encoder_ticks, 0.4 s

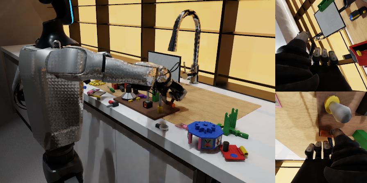R joints -72 -36 74 21 3 43 22, 421 -88 30, -3 24 -97, -99 11 6, 14, tips -4 -81 140, -3 -111 141, 3 -82 91, 19 -84 92, 32 -91 85. L joints 10 41 -3 -25 -2 -11 25, 302 155 182, 55 -82 16, 69 56 46, 30, tips -3 81 138, -2 125 140, 6 89 85, 19 95 84, 32 100 78. Camera -221 -670 378, 60 73 -33, 77 -64 0
1225,1639,2885,2292,2083,2540,2294,14,-4,-81,140,-3,-111,141,3,-82,91,19,-84,92,32,-91,85,2163,2518,2011,1763,2021,1920,2327,30,-3,81,138,-2,125,140,6,89,85,19,95,84,32,100,78

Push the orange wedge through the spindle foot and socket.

1149,1534,2814,2180,2168,2580,2447,0,-4,-81,140,-3,-111,141,3,-82,91,19,-84,92,32,-91,85,2142,2508,1959,1709,2248,1947,2399,28,-3,81,138,-2,125,140,6,89,85,19,95,84,32,100,78
